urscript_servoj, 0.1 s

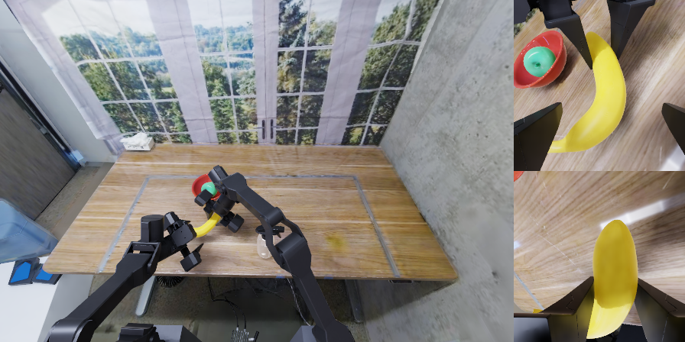R joints 37 137 124 -60 -22 67, 383 123 82, -2 46 -89, -45 -79 -40, 27. L joints -2 66 29 -4 21 51, 314 175 107, 68 -39 -62, -71 -56 -43, 86. Camera -64 -42 797, 71 0 -71, 0 -100 0
servoj([0.6475, 2.3912, 2.1614, -1.0509, -0.3842, 1.1709]) # right
rq_move(175) # right
servoj([-0.0416, 1.1565, 0.5066, -0.0753, 0.3748, 0.8816]) # left
rq_move(0) # left

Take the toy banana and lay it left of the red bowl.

rq_move(255) # right
servoj([-0.0400, 1.1570, 0.5068, -0.0754, 0.3761, 0.8828]) # left
